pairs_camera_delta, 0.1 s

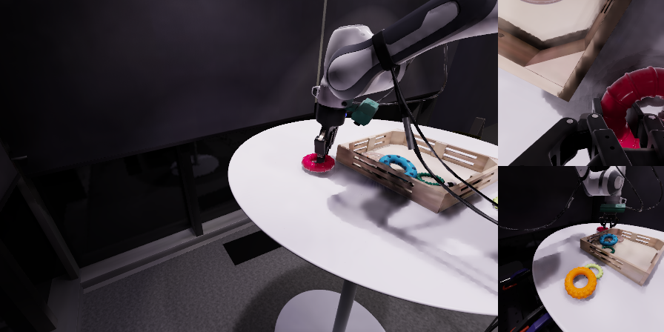R 221 -23 729, -2 86 51, -56 41 -71, 30. Camera 351, -3 -88 -47

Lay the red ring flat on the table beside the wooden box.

position x=+1 y=-3 z=+6 rotation rx=+1.4 ry=-1.5 rz=-0.6 grip=-30
